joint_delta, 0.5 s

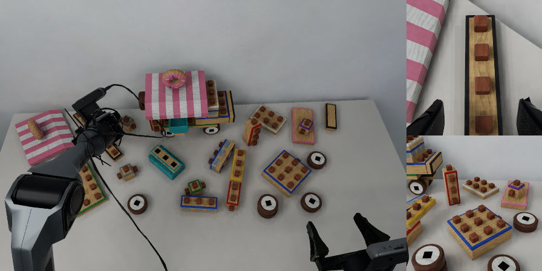R joints 7 1 2 5 13 -2, 186 -266 170, 97 14 -22, 14 -99 -4, 99. L joints -9 129 -90 55 39 -91, 536 318 50, 52 45 -72, 65 -76 0, 51. Camera 14 15 800, 54 -3 -84, -5 -100 0

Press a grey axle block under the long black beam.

L502527480527502472499
